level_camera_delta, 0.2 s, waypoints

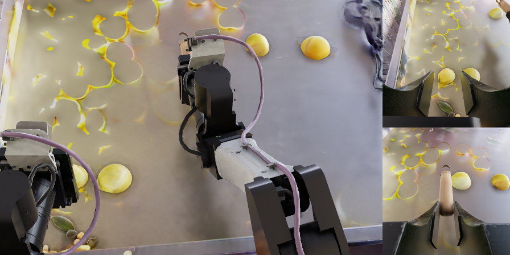R 15 754 665, -19 12 98, 98 1 19, 23. L -211 703 421, 0 22 98, 100 0 0, 47. Camera 852, 1 82 57, 100 -2 0

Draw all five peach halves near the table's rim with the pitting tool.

R512504516492494498477 L500500500500500500501
